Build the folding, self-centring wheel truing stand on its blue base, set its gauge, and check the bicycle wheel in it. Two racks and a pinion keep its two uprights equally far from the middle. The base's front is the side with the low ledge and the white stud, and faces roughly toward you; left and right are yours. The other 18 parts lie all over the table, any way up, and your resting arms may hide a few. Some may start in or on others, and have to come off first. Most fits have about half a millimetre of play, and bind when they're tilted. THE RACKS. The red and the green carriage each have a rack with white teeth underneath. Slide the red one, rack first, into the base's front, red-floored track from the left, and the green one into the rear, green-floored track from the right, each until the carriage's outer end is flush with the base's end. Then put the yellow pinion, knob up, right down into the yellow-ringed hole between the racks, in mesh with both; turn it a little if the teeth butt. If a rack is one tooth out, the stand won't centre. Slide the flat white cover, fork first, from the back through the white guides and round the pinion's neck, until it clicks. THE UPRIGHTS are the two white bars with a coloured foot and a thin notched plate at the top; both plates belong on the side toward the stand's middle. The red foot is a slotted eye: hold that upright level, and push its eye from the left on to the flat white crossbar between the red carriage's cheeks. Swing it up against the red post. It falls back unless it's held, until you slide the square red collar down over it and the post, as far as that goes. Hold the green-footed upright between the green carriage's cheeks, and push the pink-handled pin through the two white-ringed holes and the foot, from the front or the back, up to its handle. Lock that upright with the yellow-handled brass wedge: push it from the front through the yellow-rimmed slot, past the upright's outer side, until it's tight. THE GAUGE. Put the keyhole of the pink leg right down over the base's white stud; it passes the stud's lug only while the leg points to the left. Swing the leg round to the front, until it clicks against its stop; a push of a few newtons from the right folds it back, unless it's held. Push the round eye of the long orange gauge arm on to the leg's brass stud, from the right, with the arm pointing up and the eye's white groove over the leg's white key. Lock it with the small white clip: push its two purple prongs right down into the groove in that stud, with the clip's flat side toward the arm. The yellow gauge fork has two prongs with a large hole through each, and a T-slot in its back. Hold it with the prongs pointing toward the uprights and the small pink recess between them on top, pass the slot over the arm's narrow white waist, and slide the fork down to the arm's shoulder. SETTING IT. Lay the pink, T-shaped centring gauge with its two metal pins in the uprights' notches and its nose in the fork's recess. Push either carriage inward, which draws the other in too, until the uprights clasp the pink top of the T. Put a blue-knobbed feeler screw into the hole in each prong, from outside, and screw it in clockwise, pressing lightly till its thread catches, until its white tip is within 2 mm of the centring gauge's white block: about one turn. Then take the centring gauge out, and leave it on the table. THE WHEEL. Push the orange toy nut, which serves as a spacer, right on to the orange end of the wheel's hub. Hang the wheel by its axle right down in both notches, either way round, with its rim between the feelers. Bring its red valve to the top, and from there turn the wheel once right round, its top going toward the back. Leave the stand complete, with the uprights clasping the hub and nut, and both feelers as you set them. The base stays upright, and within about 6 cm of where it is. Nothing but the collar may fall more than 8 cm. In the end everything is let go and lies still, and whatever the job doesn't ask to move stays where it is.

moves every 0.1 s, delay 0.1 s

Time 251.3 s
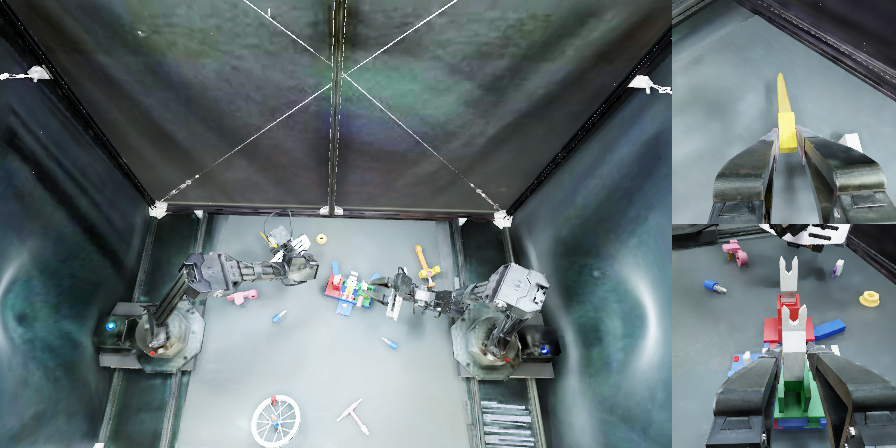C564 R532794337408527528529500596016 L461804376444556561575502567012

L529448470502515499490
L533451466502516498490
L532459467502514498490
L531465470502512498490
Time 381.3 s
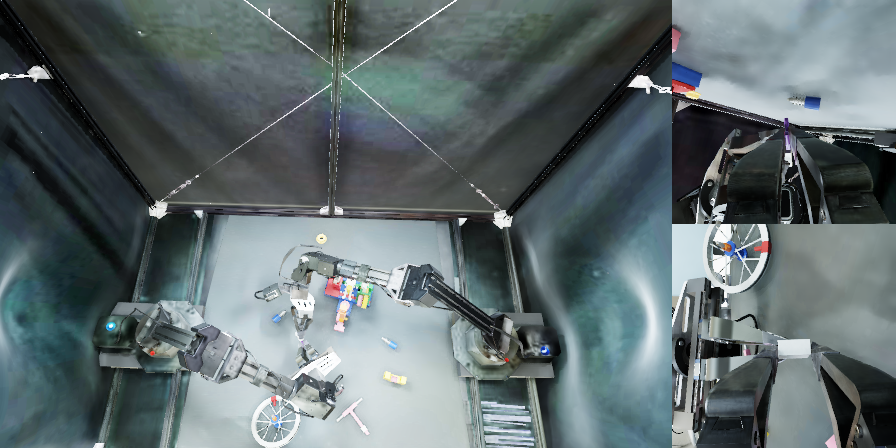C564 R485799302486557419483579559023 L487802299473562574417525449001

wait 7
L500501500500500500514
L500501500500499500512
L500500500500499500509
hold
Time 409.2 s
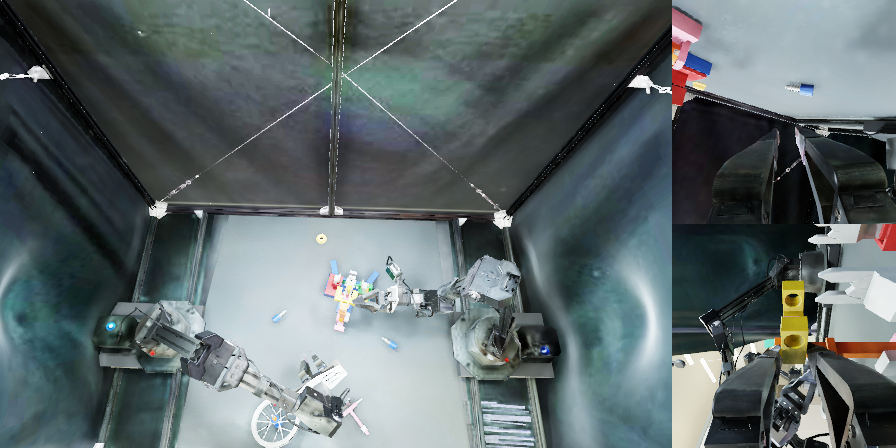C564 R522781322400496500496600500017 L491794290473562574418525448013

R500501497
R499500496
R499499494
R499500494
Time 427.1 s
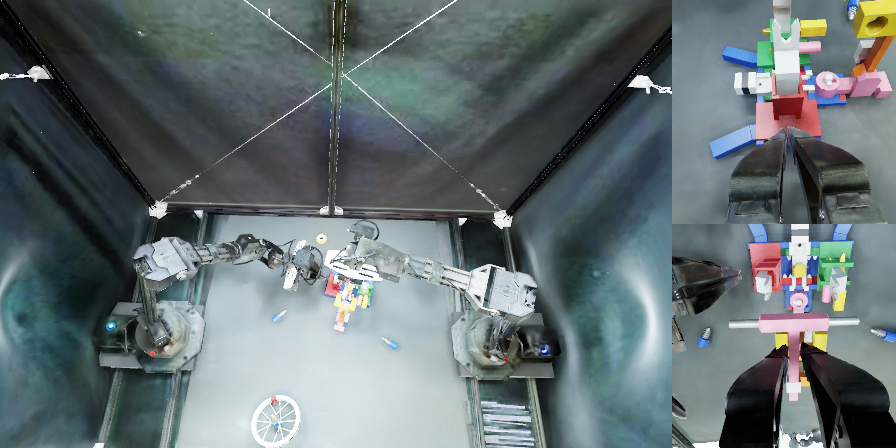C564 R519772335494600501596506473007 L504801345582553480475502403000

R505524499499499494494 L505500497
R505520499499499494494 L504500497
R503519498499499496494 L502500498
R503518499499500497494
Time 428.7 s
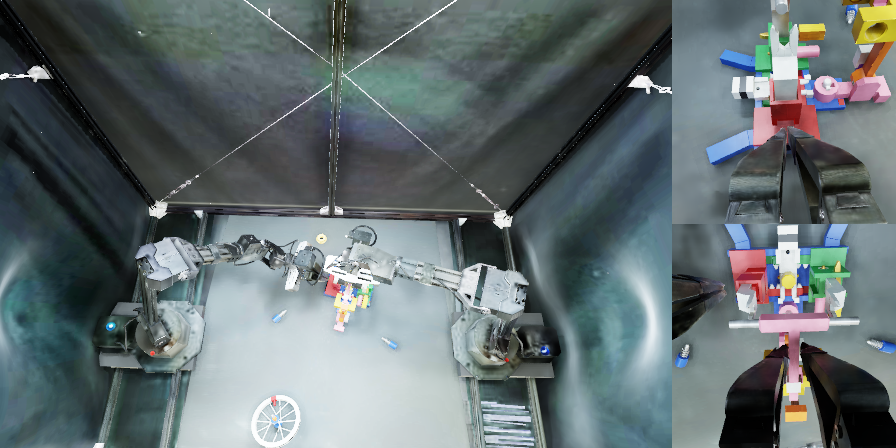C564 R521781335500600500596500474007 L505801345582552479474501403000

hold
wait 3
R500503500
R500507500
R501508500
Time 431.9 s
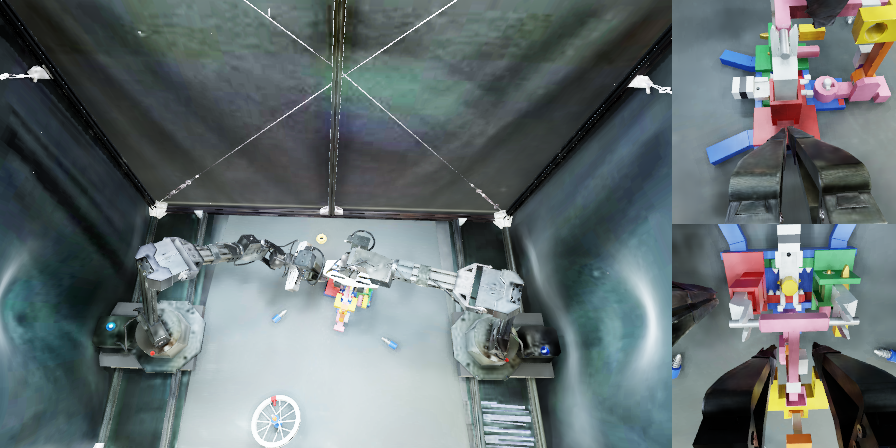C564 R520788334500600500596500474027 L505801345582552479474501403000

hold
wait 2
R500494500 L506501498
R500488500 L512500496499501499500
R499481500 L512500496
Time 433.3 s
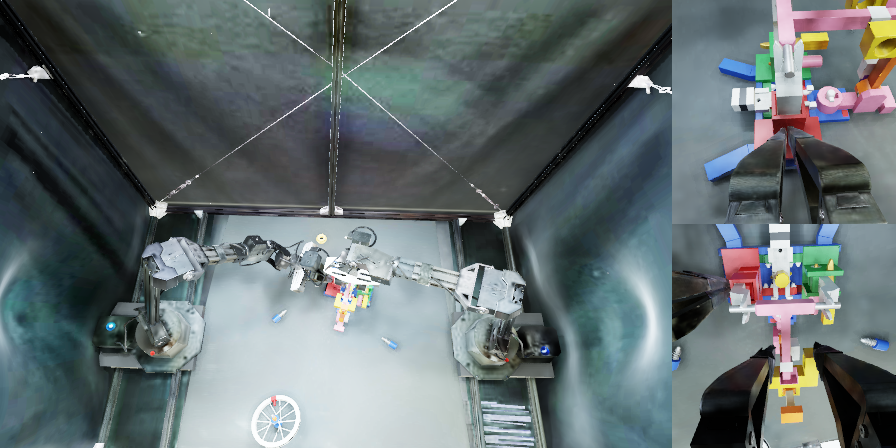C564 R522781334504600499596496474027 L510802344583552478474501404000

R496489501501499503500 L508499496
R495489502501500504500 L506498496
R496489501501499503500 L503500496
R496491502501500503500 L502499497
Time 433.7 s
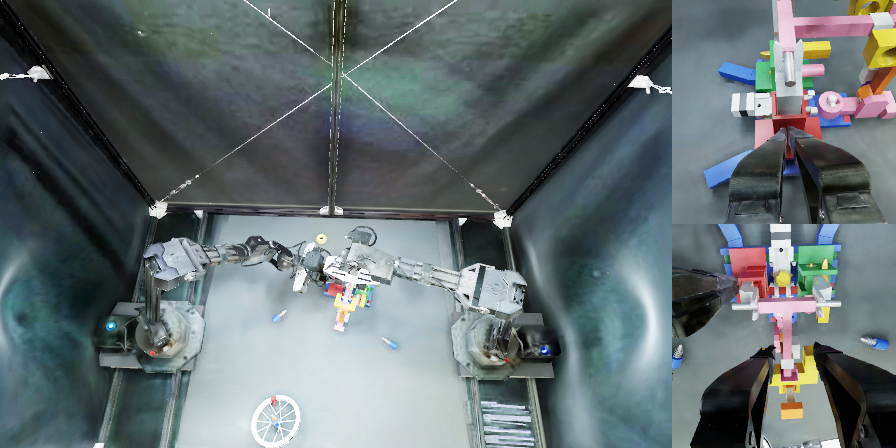C564 R521780334502600500596498474027 L511802343583552478474501403000

R498495500 L502499498
R499497500 L502499498
L502499498
L502500497
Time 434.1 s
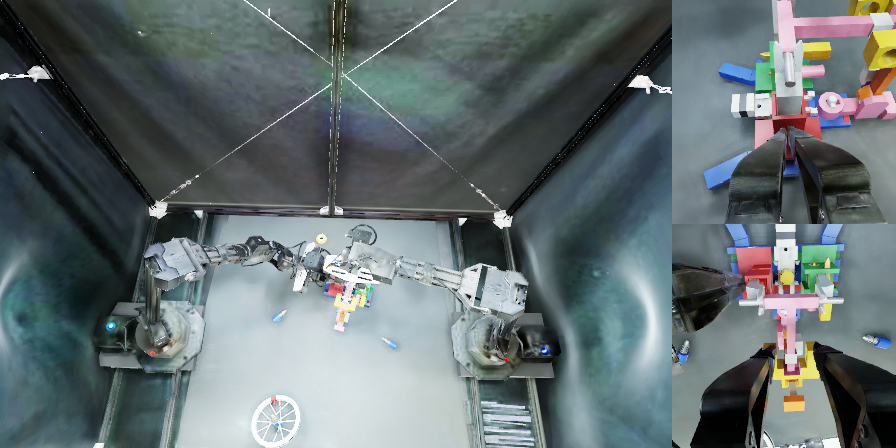C564 R521778334501600500597499474027 L511802343583552478474501403000

L501500498
L501500498
hold
hold
L501500498
hold
hold
L501499498
L501499498
L501499498
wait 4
L501500498
L503499498
L503499498
L501499499
hold
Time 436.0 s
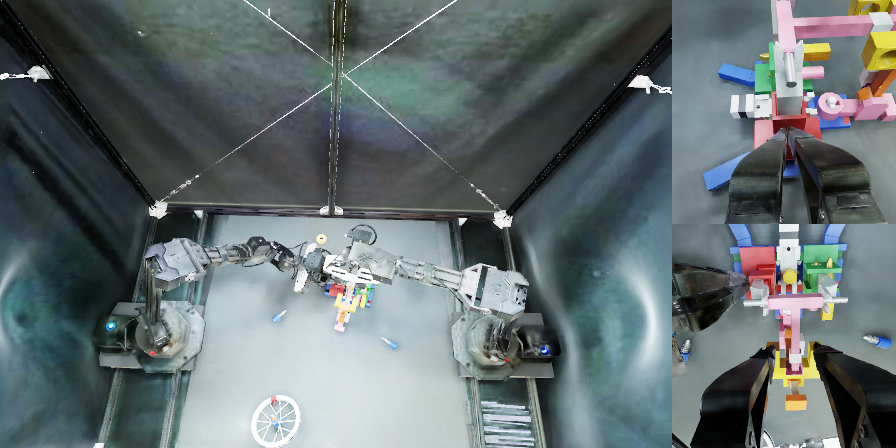C564 R521778334501600500597499474027 L512802343583552478474501404000

hold
R504490499 L494500501
R507478498 L487500502
R518471494 L483499504
R527471492 L480499507
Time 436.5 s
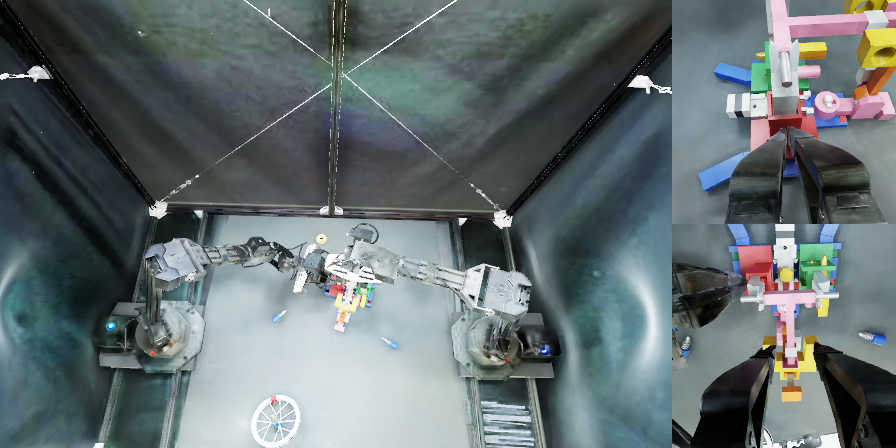C564 R523772333500600500597500474027 L511802341582552476472500404000

R533474490 L480497512501497500500
R538483488 L480495515502494501500
R541488488 L480494519503490502500
R542491488 L481493520503488502500
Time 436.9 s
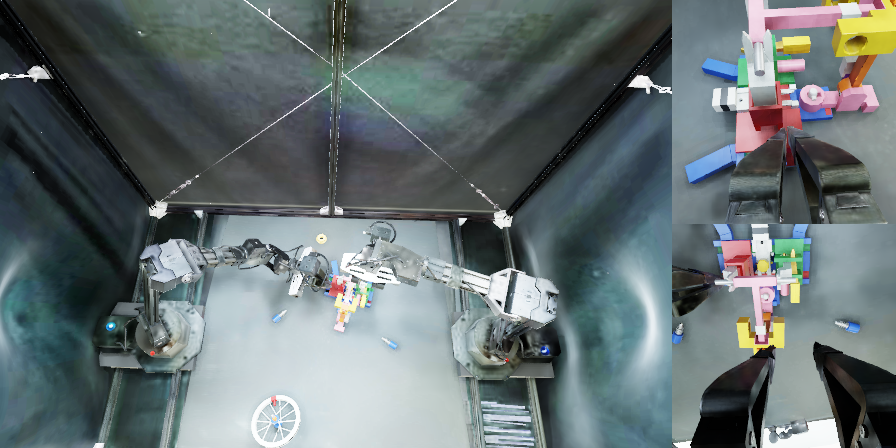C564 R534763329498600501597502474027 L508801340582552477473500404000

R529498492 L484496517502491502500
R528510493 L481496514503489503514
R532521492 L477495511504485505506
R531522492 L477494510504485505500
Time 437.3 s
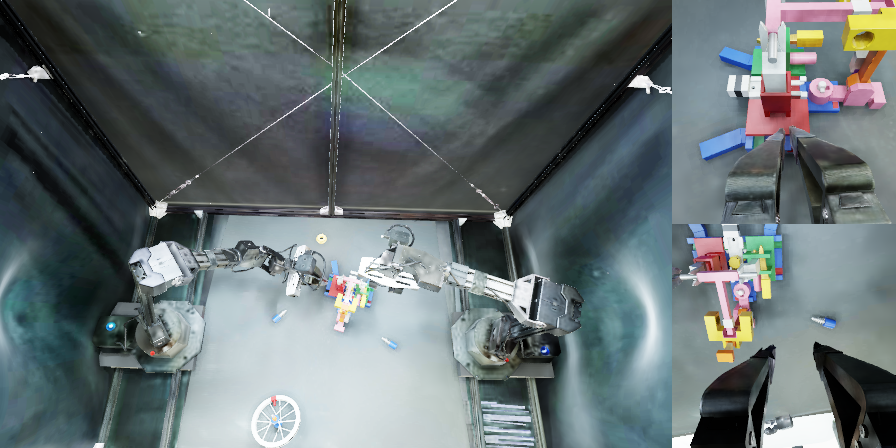C564 R544763326498600501597502474027 L504800342582555488484502401008

R520517496 L474496506504483506516
R510512499 L470497504504481508521
R505508500 L467498499504479511527
R505508501 L466499496503479512515
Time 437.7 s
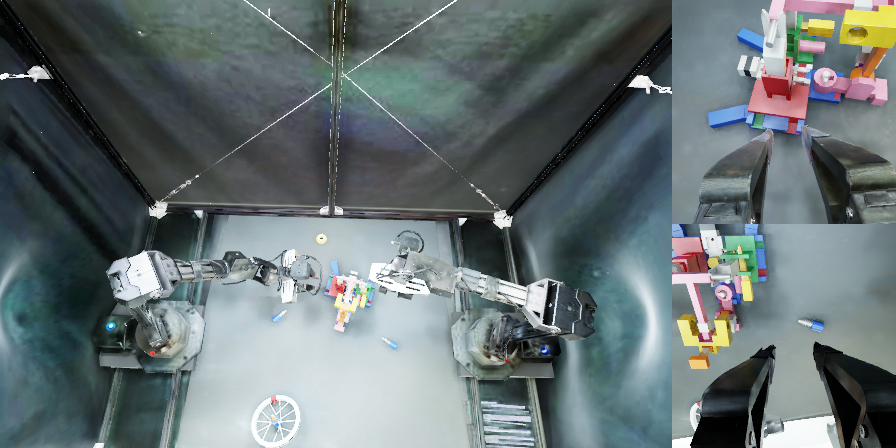C564 R548765324498600501597502474027 L498798340578562506503506400029

R504508501 L465501492502480514512
R504508501 L464503491500480515505
R503506501 L465504491498481515500
R502505501 L465504491496481516500
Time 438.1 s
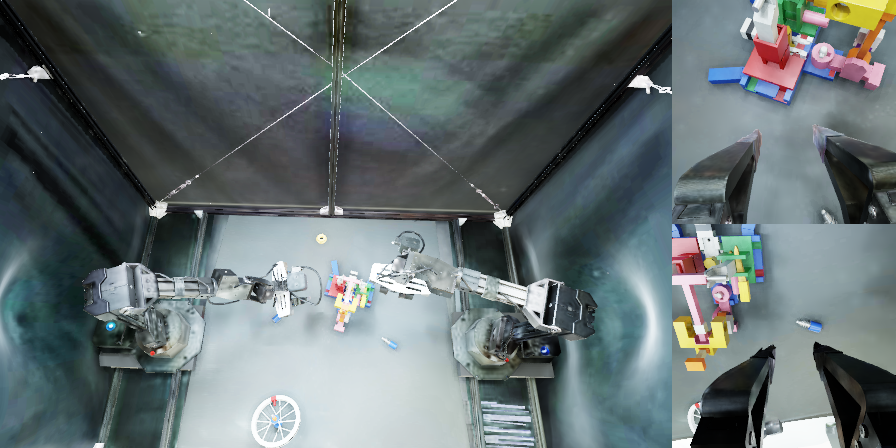C564 R549766324499600501597501474027 L490797333566572521521509403041

R501504501 L467506492494482516500
R501502500 L470505491492483516500
L475504494492484515500
L478503496491484515500
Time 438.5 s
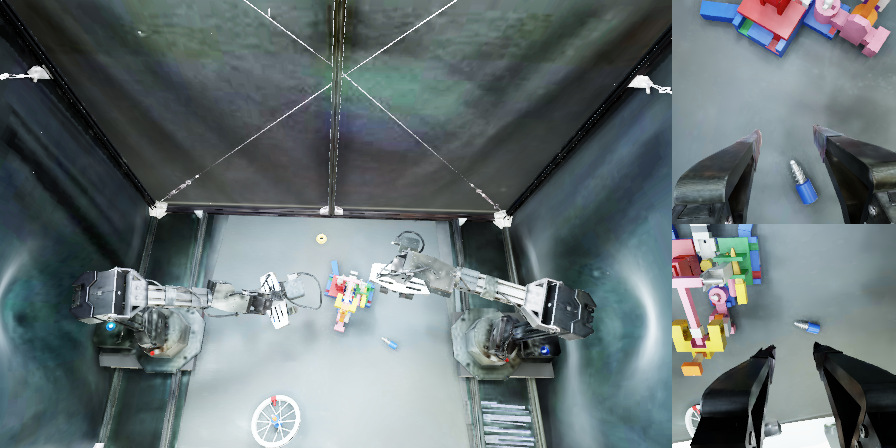C564 R549767324500600500597500474027 L481799327547585524537505407041

L480504498491485515500
L482506498490486516500
L483509500490487516500
L484511501489487516500
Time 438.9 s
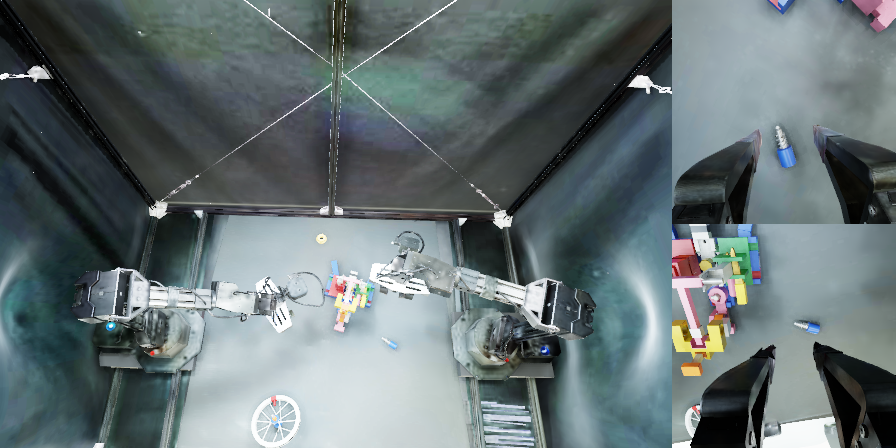C564 R549767324500600500597500474027 L476800322529594518550502413041

L486511503490487515500
L488511507491488514500
L489510510493489512500
L490510512494491510500
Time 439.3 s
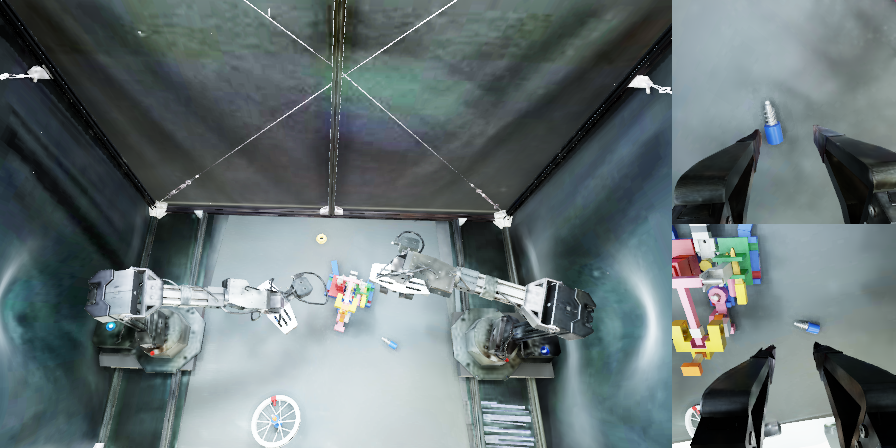C564 R549767324500600500597500474027 L473803319513599509559500419041

L492510512494491509500
L493510512494491509500
L492510513495492509500
L493507514497494506500
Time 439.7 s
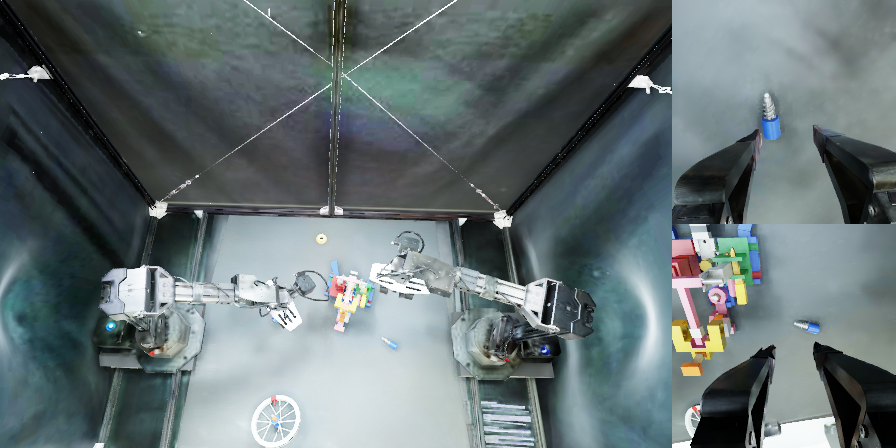C564 R549767324500600500597500474027 L472806318503600502564500423041

L493505514499496504500
L494503514500496502500
L493503514501497502500
L494502514501497502500
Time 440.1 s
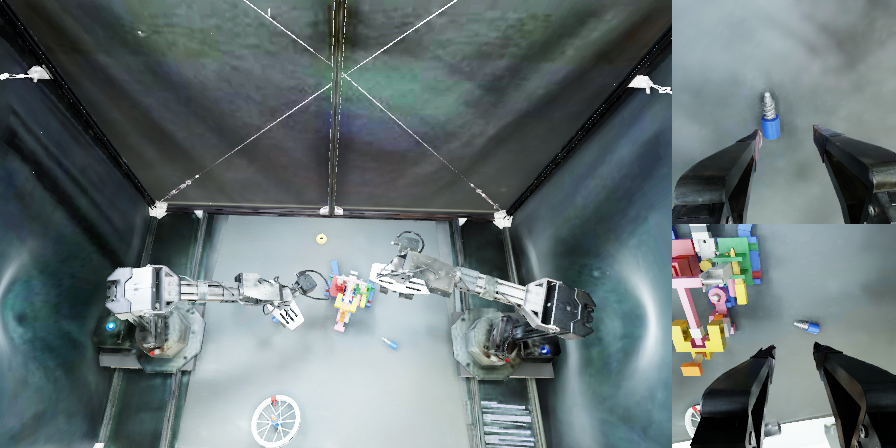C564 R549767324500600500597500474027 L472806318502600501565499424041

L493502514501497502500
L495502512500497502500
L497501507
L498501503
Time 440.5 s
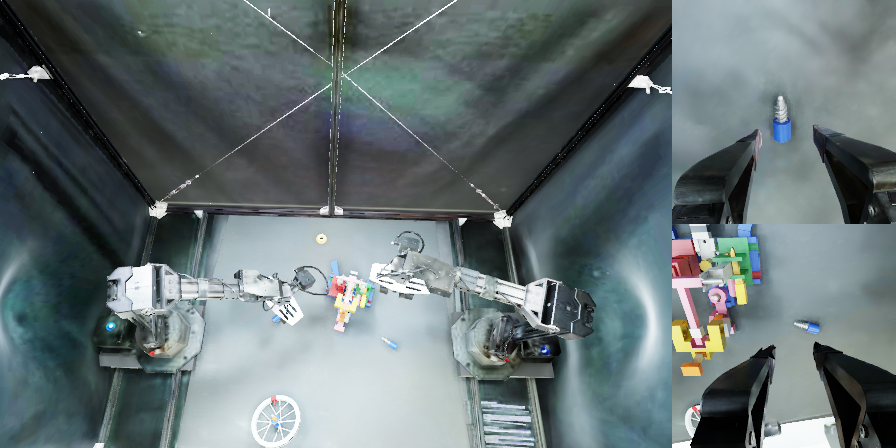C564 R549767324500600500597500474027 L471807322500600501567501426041

hold
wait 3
L501508500
L500515500
L500518500501501500500
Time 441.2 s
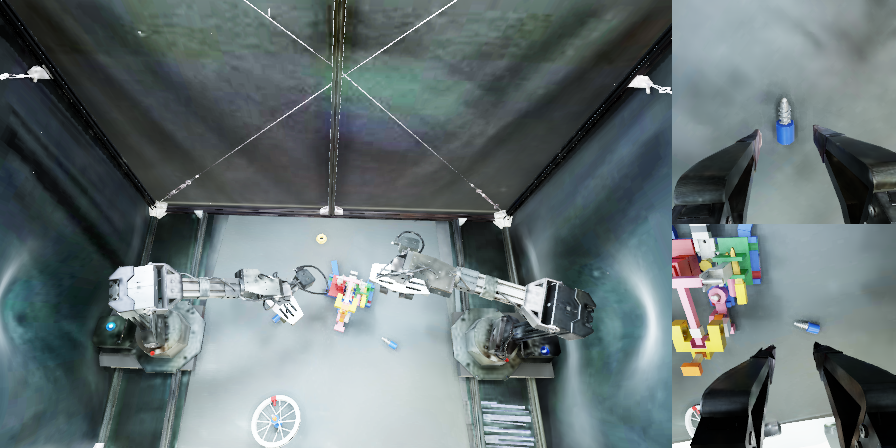C564 R549767324500600500597500474027 L471808322500600501567501426041

L497514499
L496513498
L495512498
L495512497
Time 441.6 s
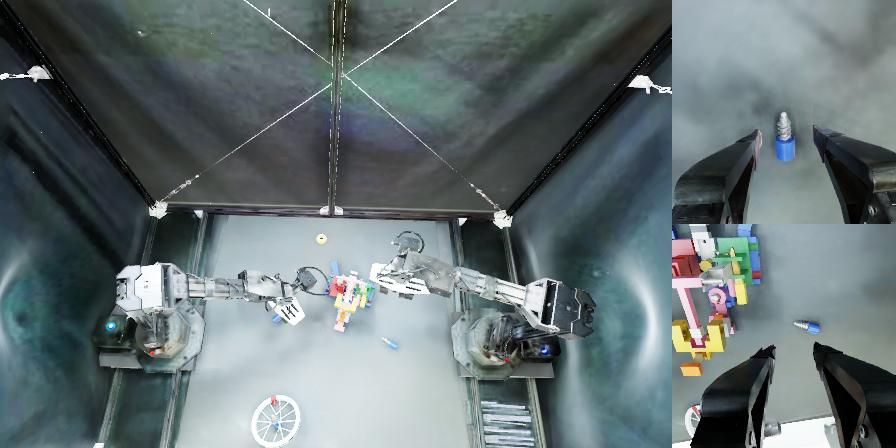C564 R549767324500600500597500474027 L472813323501600502566501425041

L495512498
L496509498
L496509497
L495510497
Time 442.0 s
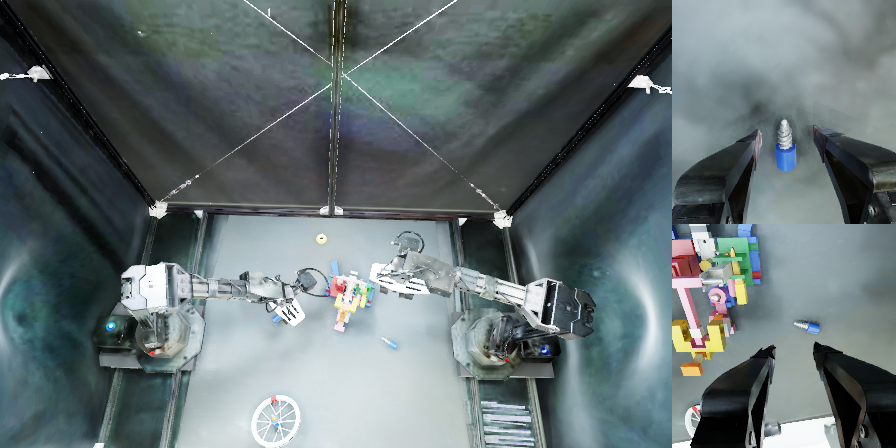C564 R549767324500600500597500474027 L472815323501600502566501425041

L495508498
L494506497
L495503498
L495503498
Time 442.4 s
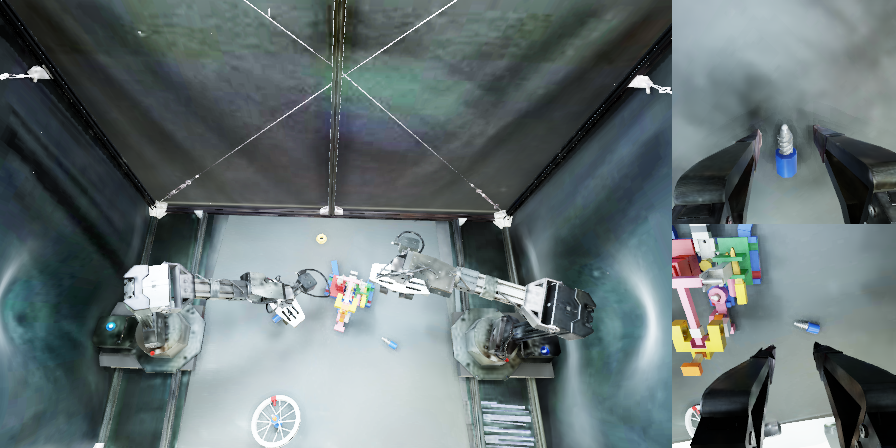C564 R549767324500600500597500474027 L472816323501600502566501425041

L495503498
L495503497
L497502498
L497501498
hold
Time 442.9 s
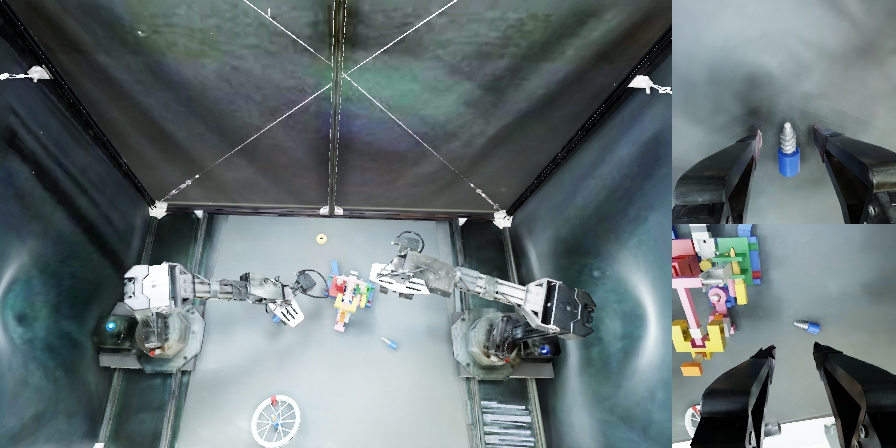C564 R549767324500600500597500474027 L471817322500600502566502425041

hold
hold
hold
L501499500500500500460
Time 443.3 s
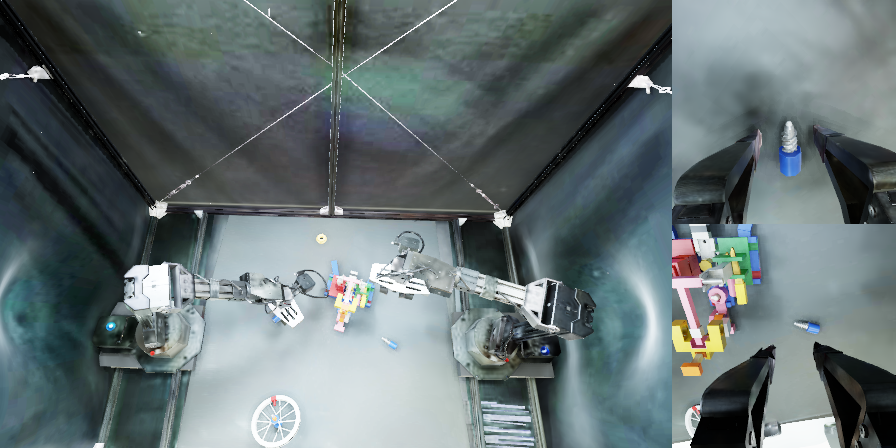C564 R549767324500600500597500474027 L471817322499600502567502425041

L501499500500500500460
L501499500500500499473
L500499500500500500490
L501499500500500500490
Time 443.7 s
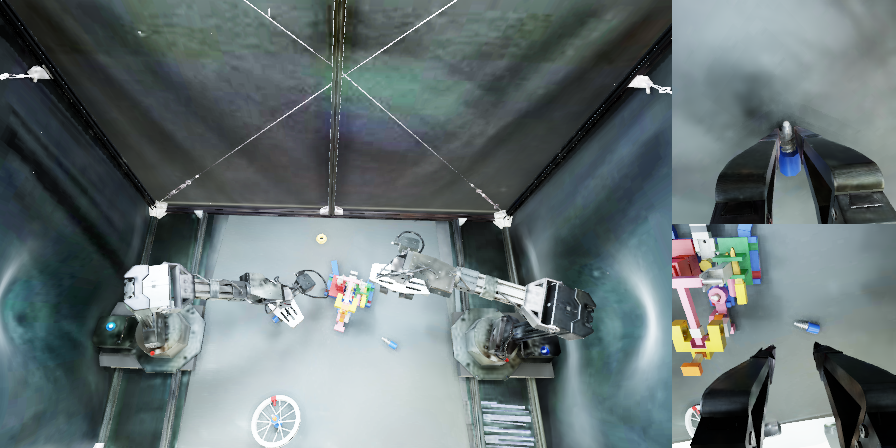C564 R549767324500600500597500474027 L471817322500600502567501425010

L501499500500500499490
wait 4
R499498500501496504500 L500495500
R499496500502493507500 L500491500
R498494499503489510500 L500481500
R499494498504486512500 L501473501
R497494497505484513500 L504474500499496500490
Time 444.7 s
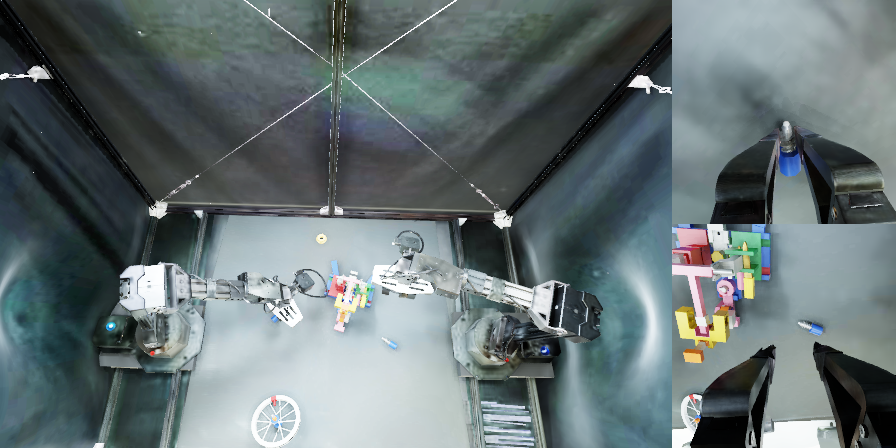C564 R548765324490599503599510487027 L470813322499600502567502426010

R497496497505484513500 L505478499498492501490
R496498496506483512500 L506480497496486503491
R497499495506483511500 L508477496494482503490
R497500493507483510500 L511476494494481503490
